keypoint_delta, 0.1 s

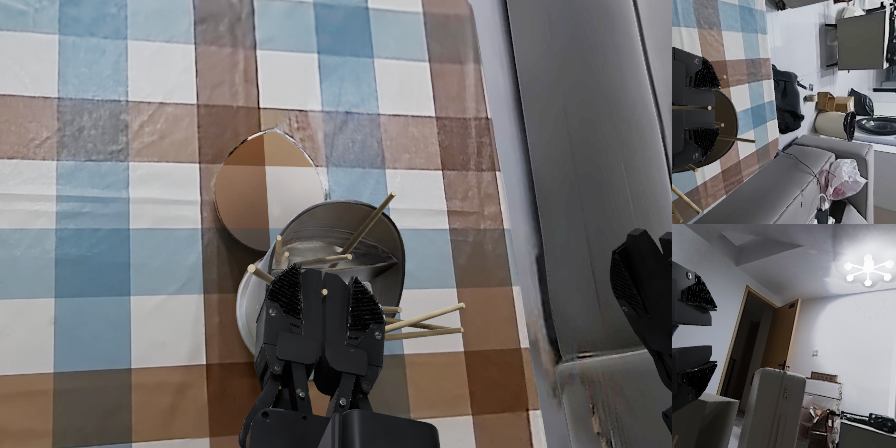R 321 369 112, -59 -28 76, -3 94 33, 18. L 140 482 99, 17 46 87, 98 -6 -16, 3. Camera 709, 29 92 28, 95 -30 0

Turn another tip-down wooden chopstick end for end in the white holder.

R500500500500496498500504501 L500505501516498497479501503
